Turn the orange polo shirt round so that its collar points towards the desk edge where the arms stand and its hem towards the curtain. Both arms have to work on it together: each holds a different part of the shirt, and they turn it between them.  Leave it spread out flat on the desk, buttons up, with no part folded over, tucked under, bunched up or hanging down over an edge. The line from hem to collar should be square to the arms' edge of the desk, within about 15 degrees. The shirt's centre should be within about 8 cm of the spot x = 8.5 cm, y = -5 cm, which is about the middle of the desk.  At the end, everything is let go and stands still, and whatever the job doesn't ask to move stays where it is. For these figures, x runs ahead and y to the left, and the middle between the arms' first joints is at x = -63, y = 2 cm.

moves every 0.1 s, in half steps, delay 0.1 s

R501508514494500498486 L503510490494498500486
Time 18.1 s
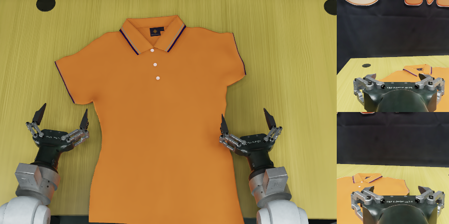C569 R544748352483525595598505517103e562744193 L439743352514524596599497486102e419742191

R504516530490500497486 L505518480488498501486
R509532568477498494475e553506596 L515538455476494502476e479490482
R515552595465496493482e567500643 L519556434466490503484e480488477
R518550613463496489475 L530560422462492503476
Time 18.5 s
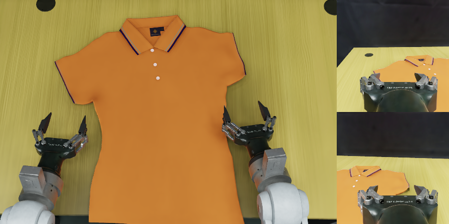C569 R545756363482541589598504517078e572741209 L440752344509541591600497492077e412739191

R519556617461496489483 L526560422460490503484
R533580620452494479475e694326732 L526564420458494507476e329438579
R556586630448498478483e622306742 L528568416456494507484e382452587
R568574633452500475489e547306727 L524564418458492507490
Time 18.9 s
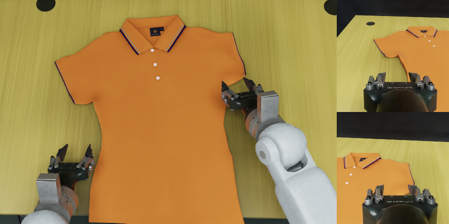C569 R542768383479565573597508521050e595721245 L445766327501567574600497501049e391733199

R568560631458502477500e479318706 L525558426462492503500
R551536596473502484500 L518540451474494502500e489496545
R539516563485502487500 L508524473484498503500e489494535
R520514525492502495500 L503512490492500503500
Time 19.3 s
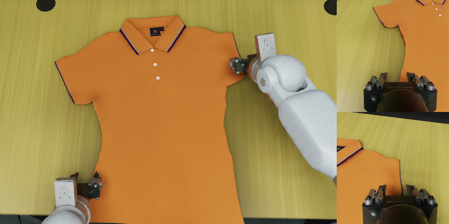C569 R550777402486581557598503520047e595696276 L449775316497581558600500506047e386731208

R511504509 L500504498
R504502500
hold
hold
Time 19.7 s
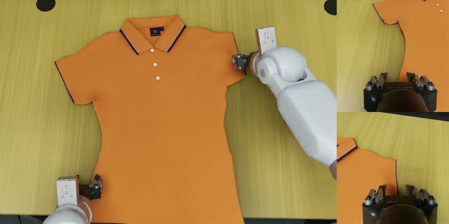C569 R552777403487582556598502520047e592693279 L448776315496582558600500506047e385730210

R500516500 L500516500
R498530502 L500530502
R498536500 L498536500500498500500e469476518
R498534500e489488513 L496534500e460470527
R500522500500500500491e495480512 L496522502500500500491
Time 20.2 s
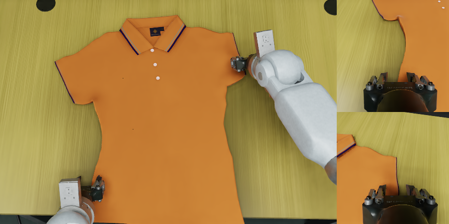C569 R551783403486581556598503519047e590693280 L449781316496581558600500507047e382728212

R506512500500498498491 L498514500500502500491
R502504502500498500460 L496506500500500500460e481484517
R500502502500500498460 L496504498500500502461e485486517
R500500500500500498472 L494504498500500502473
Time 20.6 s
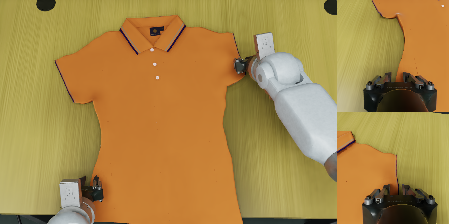C569 R551785404487581556598502520010e590691281 L448782316496581559600500507009e379726215

R498500500500500500491 L500506496498500500492
R500500498500500500491 L498504498498500500492
R500500500500500500491 L500502498500500500492
hold
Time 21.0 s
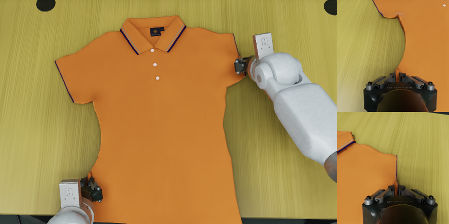C569 R551785404487581556598502520010e590692281 L449783316497581558600499507009e379725215

hold
hold
hold
R509496489500506500491 L491496511500506500492
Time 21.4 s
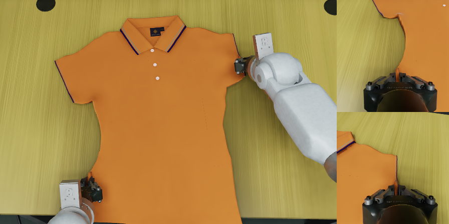C569 R551785404487582556598502520010e591692280 L449783316497581558600499506009e377723216

R519492481500512500491 L484492523500510500492
R535494453500524500491 L464492555500524502492e437430549
R549498430500534500491e561502451 L452496580500536502492e423402564
R541502407500540502491e564504443 L436496605502540504492
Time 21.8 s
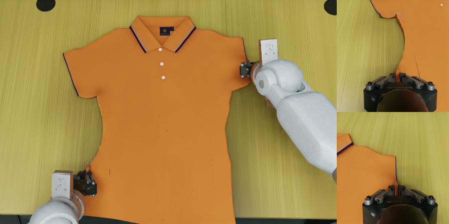C569 R559784395498581558600502501010e597693274 L444782325508581557599498488009e370714223

R541500399500542500491 L442500613502542502492
R524500392500542502491 L447502620500544502492
R514498391500544502492 L451502624500544504492e495444593
R498500390498544502491 L459502629500542504492
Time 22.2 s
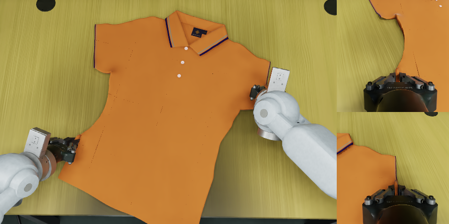C569 R570784374519581555594501466010e607696264 L437782347528581552589499454009e365701238

R488500391500542504491 L470504633500542502492
R483500401500540504491e498536472 L483504626500540500492
R475502408500536502491e489536483 L491502617500536502492
R471500438500524502492 L490502585500524502492
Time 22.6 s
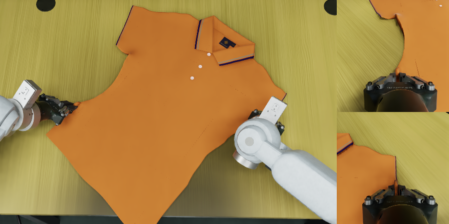C569 R570784353536581546578501438010e608702259 L435782371543581540569499428009e371696258

R473502460500514502492 L490502557500512502492
R483500483 L494502527e516486529
R491502493 L497498512e503488512
R494500498 L496498504
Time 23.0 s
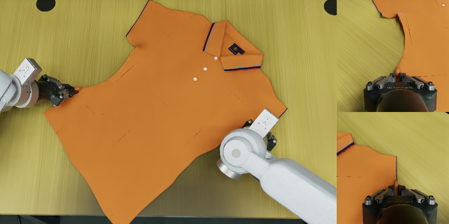C569 R567784348538581544574502433010e606704258 L435783377544581537565499424009e378694268

R494500498 L498498504
R496500498 L498498504
R496500498
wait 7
R500490500498498500523 L502488498500500500524
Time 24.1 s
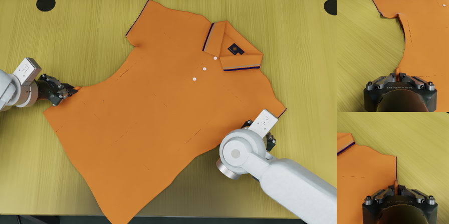C569 R566784348538581544574502433010e606704258 L434782378544581538565500424009e377694268

R500478500500498500523 L502478498500500500524
R505456514502494500533 L515460485500502498533
R508446521500490500521 L528450470500502498520
R513458543498476502512e527452506 L559450433500502498511
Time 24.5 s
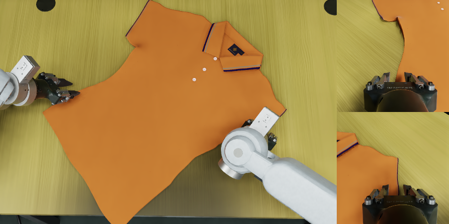C569 R566778349535582544578501438043e608701258 L435776376544581538566500425044e374692264

R514476557498464502500e530448502 L589458401
R531488562498460498500 L611480379500506498500
R527494560496458498500 L615490377502506496500e471492462
R529496562494458498500 L611498373500506496500e474476476
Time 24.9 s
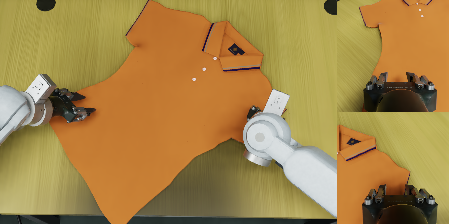C569 R566776360518585550594501466046e613693259 L453770357544580540567500426046e368691257

R529494564494460500500 L605500374
R533494566496460500500 L607496376
R533494566496460498500 L607498374500504498500
R533500564496460498500 L605506372
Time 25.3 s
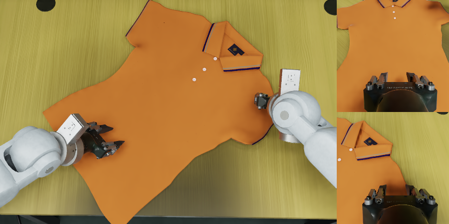C569 R569776372500587549600501499046e613685262 L472770335544580541567501426046e366691254

R529502566496460500500e482412559 L607510370500506496500
R537510561494460498500e467418569 L603520374500506496500
R543510567498462494500 L601528378e536540521
R534508552498474496500 L575522408e530520530
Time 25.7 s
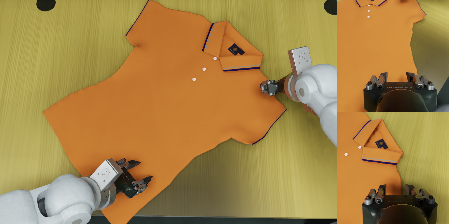C569 R570779383483589542595503531046e609675271 L491775311545579541567501425046e370698254

R525506534500486498500 L546514440
R518498523e482480521 L518506477
R511496511e491482513 L511502483e502498506
R509494507 L504500494e500492506
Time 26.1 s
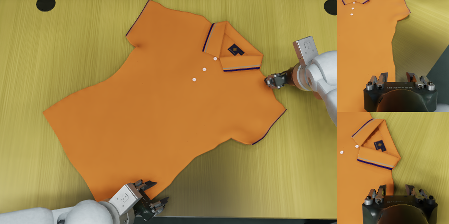C569 R573780387481589540593503537046e604672277 L497776305546579540566500425046e373701257

R505494508 L504500494
R504494506 L502500494
R502494506 L502500494
R502496504 L502500494
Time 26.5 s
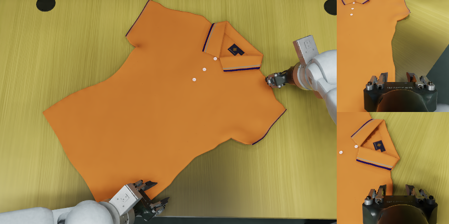C569 R573780387481589541593503537046e604672277 L497776304546579540565500424046e373700258

R502498502
hold
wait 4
R498512504 L502514504
R497522508 L504526506
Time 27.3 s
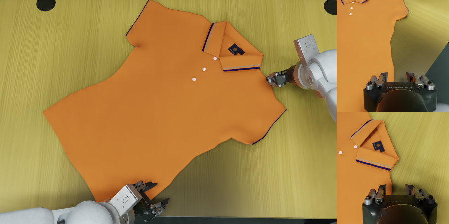C569 R573780388481589542593502537046e603672278 L497777304547579540565500424046e374700259

R494530506498502498500 L505532508
R496530506e475500520 L505530508e512484531
R498522502500502498492e481490517 L502522506500500500492e511474535
R504512500500500498492 L498514506500500502492
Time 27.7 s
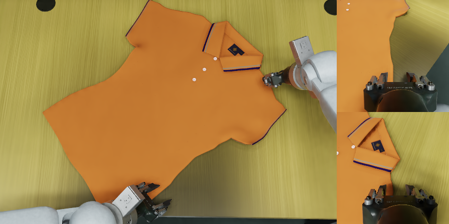C569 R572785389482589542593502536044e600673280 L498782305547579540565499424044e375699261

R502504500500498500460 L498506504500500502460
R500504500500500500460 L500504500500500502460
R502504498498500498472 L500504498500500500473
R500504498498500500491 L496506500500500502492
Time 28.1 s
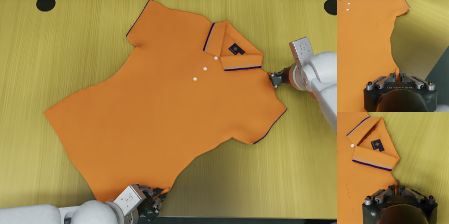C569 R573785390482589542593502536009e599672281 L499783305547579540565500424009e376698263

R500502498500500500492 L496504500500500502492
R502502498500500498492 L496504500500500502492
R502502498500500500492
R501498488500504500492 L486498501500504500492
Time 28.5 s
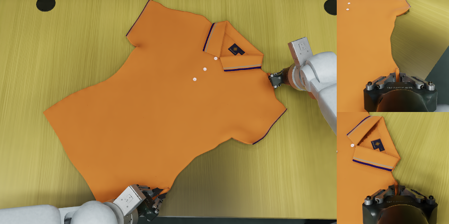C569 R572785389482589541593502536009e600672280 L498783305546579540565500424009e375696262

R500494478500508500492 L474494500500508500492
R494494448500518500492 L442496502500518500492e455432487
R490494425500526500492e555476456 L420498502500526500492e444416474
R477496405500530502492e554478450 L394502510500530504492
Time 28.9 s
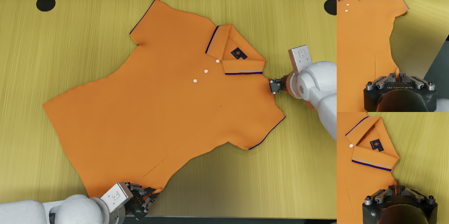C569 R572785380488589543597502523009e606671275 L488782305552579533554500416009e368688259

R473496400500532500492 L392502510500534502492
R464496396500532500492 L389504520500532502492
R456496397500532500492 L388506526498532502492
R450496397500532502492 L390506532498532502492
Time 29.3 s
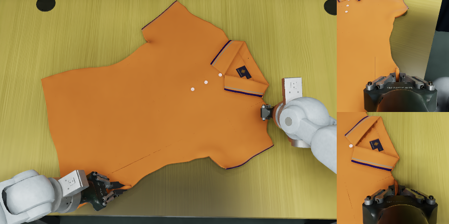C569 R567785359501590544600501497009e614670266 L467782307559579518530499405009e360675252

R442496398500532502492 L391506540500532502492
R436496398500532502492 L393506546502532502492
R429498401500532502492e492542499 L394504552502532502492e507506514
R423498405500532500492e479550514 L400504556500532504492e518514529
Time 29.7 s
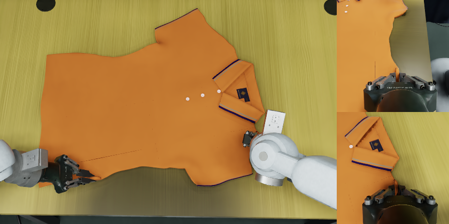C569 R557784339512589544596501472009e614674265 L447782315562578503505500400009e360672253

R417500406500534502492 L402504561500532502492
R416500416500530502492 L412504561502530502492
R416500424500526502492 L418504562502528504492
R438500448500518502492 L445502546502520502492
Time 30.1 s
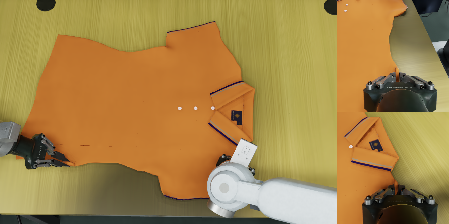C569 R543784322523589540586500449009e608683270 L430782325560579487481499402009e365675261

R455500467498510502492 L463500537502510502492
R479498486e483490519 L483500517
R490498495e493484513 L495498508
R498496500
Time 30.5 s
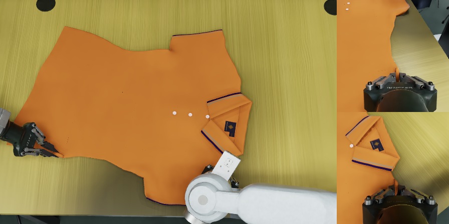C569 R537784318524589538583501445009e602685275 L425783329559579485476500403009e369676266

hold
hold
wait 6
R498490500500498502524 L502488500500500500524
R498478500500498502524 L500478500500500500524
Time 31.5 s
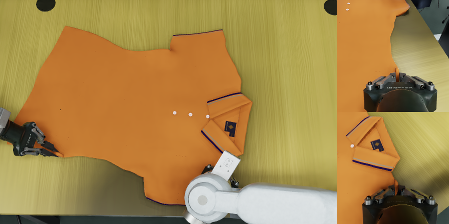C569 R537784317524590538584501445012e603683275 L425782329559580485476500403013e368675265

R501460518502496500534 L520462497500494498533
R505448534502492500521e507448512 L535452491500488498520
R509452572504484500511e511440507 L583454480500476498511
R516460605506474498500 L622460471500464498500
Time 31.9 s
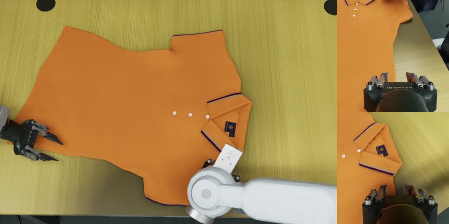C569 R536775324520589540588502453045e604677276 L432773330560580494489500401046e364672260

R523478619504474498500 L645476455500464496500
R523490623504474500500 L651488453502464496500
R523496625504474500500 L649498449500462496500
R525498622504474498500 L647498449498462496500e508546497
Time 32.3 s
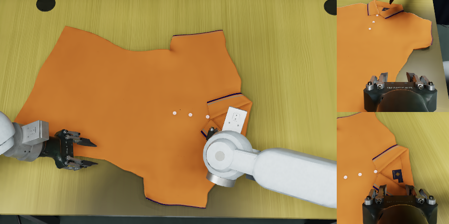C569 R538773347510589545596503474045e605671277 L460771324560579515522502402046e361674255

R523498623504474498500 L645498451498462498500e521560514
R523498623504474500500e487510511 L649496451500462496500
R525496622504474500500e481514513 L647496451500462496500
R525500620502474500500 L645498451498460496500
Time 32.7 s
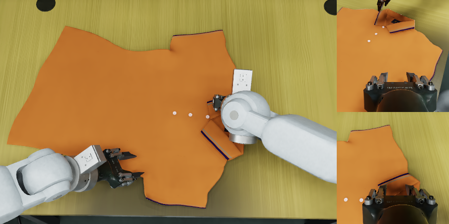C569 R540773372499588548600503496045e601670280 L489771318553578533552501415046e370688260

R525508622504474498500 L645504455500460496500
R529514624504474498500 L645514457500458496500e637610560
R531524618502476498500 L643522455498460496500e658602554
R535528616504478496500 L630530462498462500500
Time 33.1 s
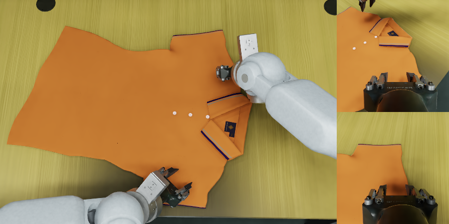C569 R541775396487586548598504519045e591672286 L518772311542577549576500435046e393709269

R530524582504484496500 L588530473498472500500
R530516554502494496500 L557522482498482500500
R520508525e465498515 L518514499500490502500e535506509
R513504509e484494507 L508506497e511494511
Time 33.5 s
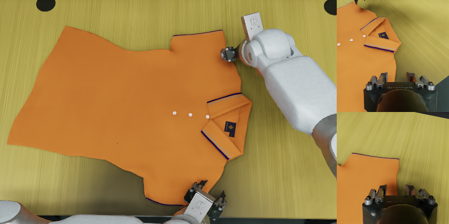C569 R543779407484586548596503527045e579674292 L532776307534577554585499447046e413720272

R510500503 L496504502
R506498504 L498506498
R504498502 L498506498
R504500502 L498504498
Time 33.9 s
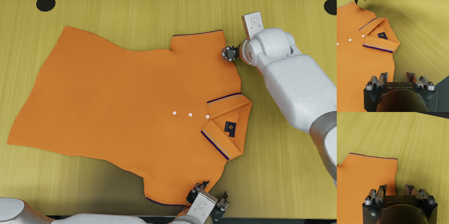C569 R544779408484586549596502527045e578674293 L532776307534577554585500447046e414719273

R504500502
hold
hold
hold
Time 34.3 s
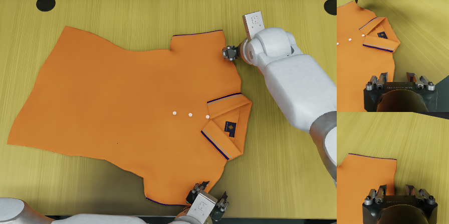C569 R545778408485586549596502527045e577674293 L532776307534577554585500447046e414720273

hold
R500514502 L502514504
R500526504 L505528508
R500532506 L504534506
R502530506498500500500 L504530504
R502520506498502500493 L504520502498502500492e503492510
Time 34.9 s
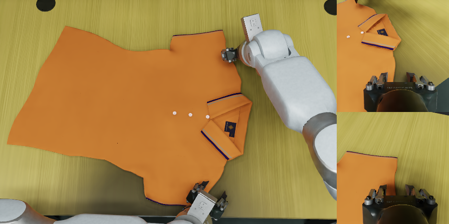C569 R544784409484586548596503528045e574677293 L532782309534577554585500447046e414720272

R506512504500502498493 L502512502498502500492e503488512
R502506500500500500460 L502506500500500500460
R502504500500500500460 L500506496500500500460
R504502500500500500472e494494502 L502506494498502500473
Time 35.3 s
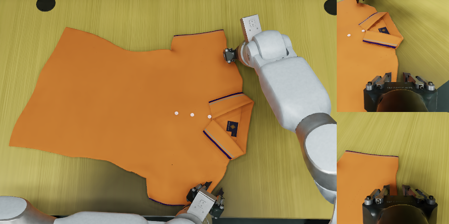C569 R544785409484586548596503527010e571679294 L533782309535576554585499447009e414719273

R502502498500500500491e496492502 L496508498498500502492
R502500500500500498492 L498506498500500502492
R500500500500500498492 L498504498500500502492
R500502500500500500492
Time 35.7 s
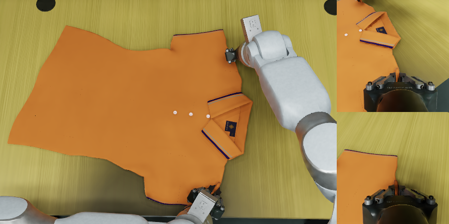C569 R544785409485586548596502527009e572678294 L533783309534577554585500447009e414719273

R511498491500506500492 L491500493498506500492
R523494482500510500492 L485496487498510500492
R545494457500522500492 L466494472500522500492
R564496437500532500492 L453496461502532500492
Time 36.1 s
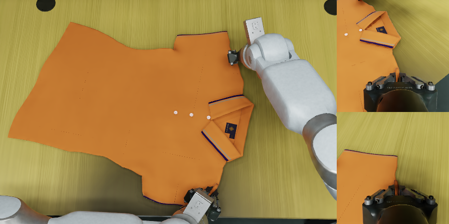C569 R550785405490586549598501518009e579676291 L529783306539577550580499440009e407714274

R564496419498536502492 L437496461500540500492
R562496413500540502492 L431496463500542500492e396408506
R551496408500540502492 L420496474500542502492e402398501
R547498404500540502492 L418498478500544502492
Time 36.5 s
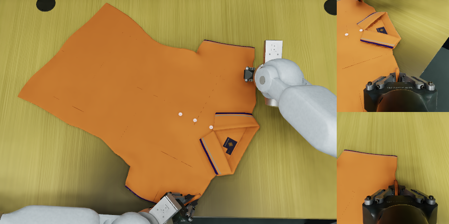C569 R564785388505587550599502488009e597673282 L515782300552577537558499419009e388699272

R537498405500542502492 L415500492500544500492
R529500404500542500492 L414500498500542500492
R517498406500542500492 L409502513500542502492
R511500405498542500492 L409502521500542502492
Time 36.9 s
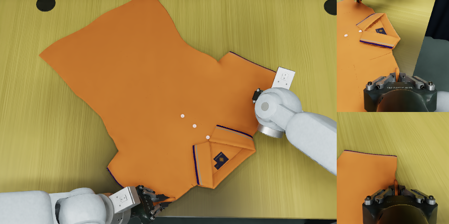C569 R571785368520586546590502457009e606675274 L497782299562576518529500404009e373682269

R501500410500542502492e518524475 L408504537500540502492
R494500412500542502492e512530479 L407506545500542502492
R484500415500542502492 L408506557500542502492
R474500420500542500492 L409504567500540502492
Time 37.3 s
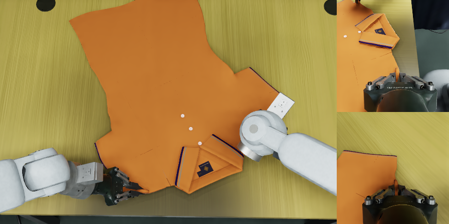C569 R571784350533587537572502431009e608679271 L479782307565576498497499400009e370674269

R469500430500538500492 L417506574502538504492
R463500439498534502492 L424508578502536504492e537512537
R473500458498524502492 L446506560502524502492e530516528
R480502477500514500492 L465504545502512502492
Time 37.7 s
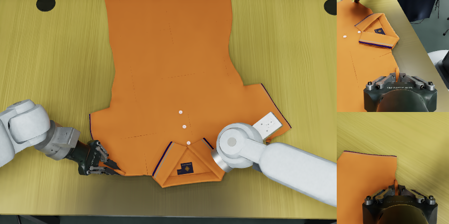C569 R565784338541587528554502416009e605681273 L465782320562576482473500404009e375673274

R493504486500508498492e489490515 L485502519502506502492
R499504492e495488510 L495502510
R504500498
R504500496
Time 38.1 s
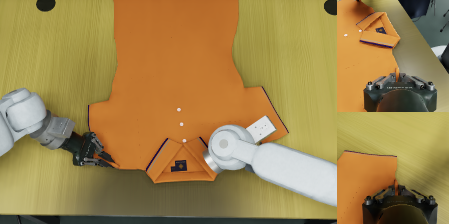C569 R564784337542586527551502414009e603681275 L463783322561577481471500404009e377674276

R504502496
R502502496
hold
hold
hold
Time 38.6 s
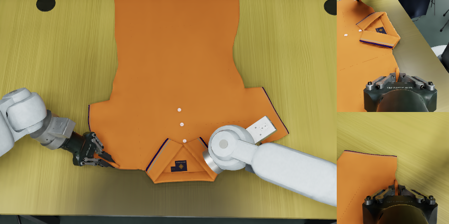C569 R564784336543586527551502414009e603680275 L463783322561577481470500405009e377673276

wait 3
R502488500500500500524 L500488500500500500524
R502478500500500500524 L500476500500500500524
R502462500500500502534 L490460501498500500533
R500450500500498502521 L484448499498502498520
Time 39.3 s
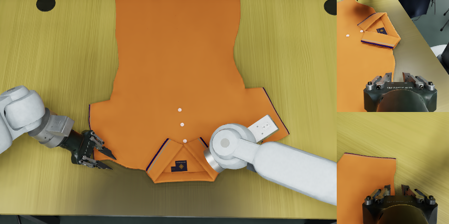C569 R565781335543586526550501413035e605677275 L462779322560577481470499405036e375671274

R510442499500498502511e520452493 L460442505500500498511
R518442493e525448488 L440444506
R525428492 L432436507
R523418490 L434426509
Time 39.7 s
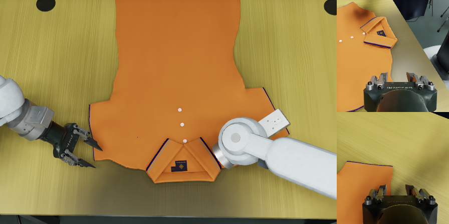C569 R569768334543587525550501413045e609670272 L450767323560577480470499405046e370666270

R512434495 L455440509e476488470
R504454500 L472460506e485496481
R498480498e504476498 L490482499
R496492502e500484502 L498494498
